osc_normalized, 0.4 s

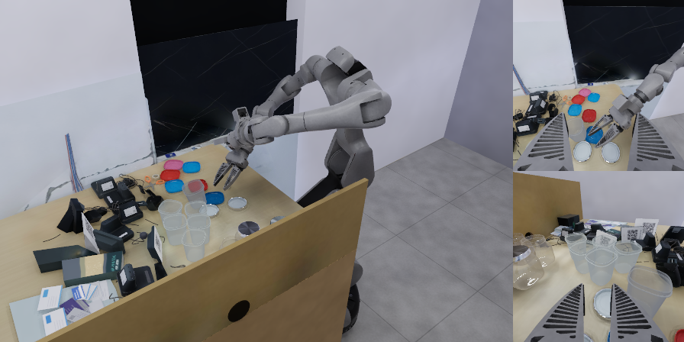R 494 -68 131, 71 50 -49, 58 -82 -1, 46. L 466 17 402, 6 -83 -55, -100 -7 0, 118. Camera 897 1481 1294, -28 -77 -56, -94 34 0

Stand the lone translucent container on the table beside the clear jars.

[0.000, 0.003, 0.000, 0.000, -0.004, -0.002, 0.34, 0.000, 0.000, 0.000, 0.000, 0.000, 0.000, -0.98]
